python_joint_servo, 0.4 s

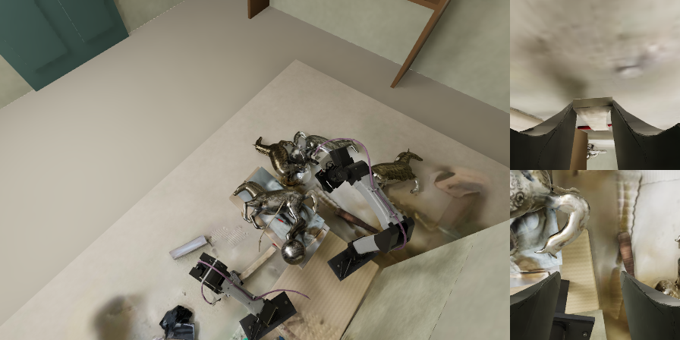R joints -7 81 83 -66 -5 -19, 297 -261 206, 43 3 -90, 22 -97 7, 60. L joints 28 145 42 6 15 -68, 212 258 -214, 2 -28 -96, 99 12 -2, 33. Camera 17 285 1257, 42 -25 -87, -51 -86 0
right.servo_j([-0.115, 1.422, 1.452, -1.156, -0.087, -0.331])
right.gripper.move(0.060)
left.servo_j([0.489, 2.532, 0.736, 0.105, 0.263, -1.189])
left.gripper.move(0.033)

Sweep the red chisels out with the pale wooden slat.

left.servo_j([0.595, 2.386, 0.714, -0.016, 0.274, -1.045])
left.gripper.move(0.000)
